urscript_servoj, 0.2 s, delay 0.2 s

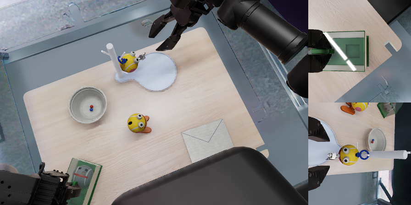R joints -45 -41 47 -67 -12 4 77, 520 -154 167, -4 68 -73, 100 6 0, 52. L joints -43 76 -74 -133 -63 -63 -58, 171 281 106, 0 -1 -100, 63 78 -1, 10. Camera 146 8 904, 23 -10 -97, -38 -92 0
servoj([-0.7834, -0.7091, 0.8268, -1.1711, -0.2135, 0.0733, 1.3363]) # right
rq_move(133) # right
servoj([-0.7457, 1.3347, -1.2912, -2.3236, -1.1028, -1.1070, -1.0127]) # left
rq_move(231) # left

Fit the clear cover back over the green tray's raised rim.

servoj([-0.7264, 1.3584, -1.2972, -2.3504, -1.1428, -1.0837, -0.9941]) # left
rq_move(255) # left
